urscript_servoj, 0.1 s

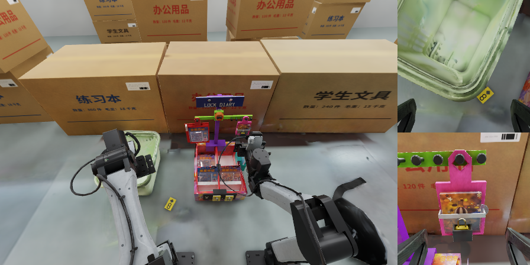R joints 12 85 36 49 12 0, 439 -146 237, 100 -1 0, -1 -100 0, 83. L joints 24 73 88 -78 1 2, 248 312 273, 41 17 -89, 38 -92 0, 98. Camera -71 69 822, 68 1 -73, -1 -100 -2
servoj([0.2054, 1.4810, 0.6305, 0.8505, 0.2179, 0.0003]) # right
rq_move(39) # right
servoj([0.4252, 1.2730, 1.5326, -1.3689, 0.0089, 0.0303]) # left
rq_move(2) # left

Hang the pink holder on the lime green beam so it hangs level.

servoj([0.2165, 1.4464, 0.6002, 0.8410, 0.2163, 0.0022]) # right
rq_move(37) # right
rq_move(0) # left
